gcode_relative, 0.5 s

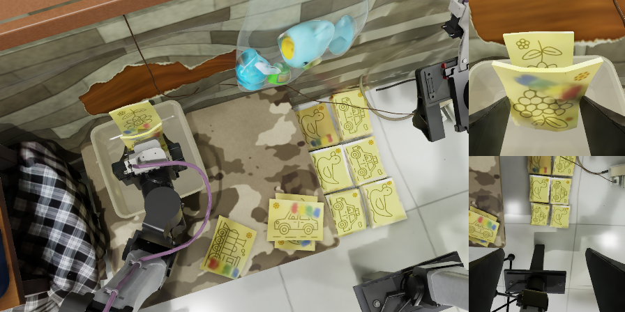R 280 -347 313, 47 3 -88, 2 -100 -2, 87. L 435 113 91, 99 2 -15, 2 -100 -4, 73. Camera 180 14 948, 20 -7 -98, -31 -95 0

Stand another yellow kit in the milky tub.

T2 G91 G1 X0.6 Y0.2 Z-0.5 A-0.3 B0.0 C0.0 S69.2
